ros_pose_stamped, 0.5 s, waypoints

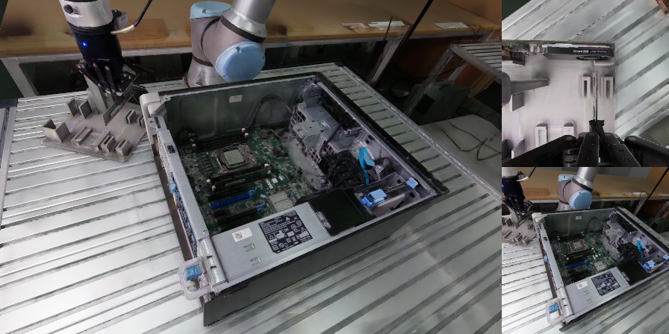R 143 -281 109, -3 3 -100, 57 82 1, 1. Camera 718 -260 499, -55 37 -75, 42 90 14
pose: {position: {x: 0.1435, y: -0.2806, z: 0.1086}, orientation: {x: -0.299, y: -0.954, z: -0.010, w: 0.017}}
gripper: {position: 0.0012}

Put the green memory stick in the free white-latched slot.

pose: {position: {x: 0.2091, y: -0.2235, z: 0.2538}, orientation: {x: -0.419, y: -0.908, z: -0.004, w: 0.010}}
gripper: {position: 0.0004}
